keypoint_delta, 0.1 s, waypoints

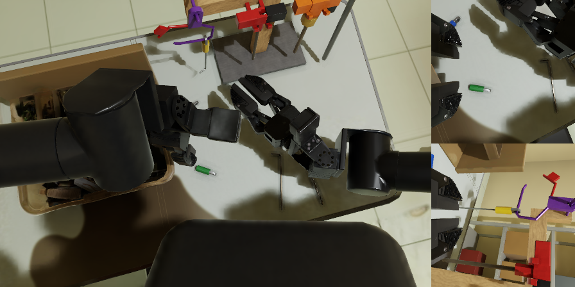R 56 686 298, -64 14 75, 75 -6 66, 12. L -45 667 163, 21 98 2, -16 6 -99, 33. Camera 780, 0 97 23, 100 0 0

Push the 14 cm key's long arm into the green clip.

R500499500497502497503502503 L507514491492501502493503493
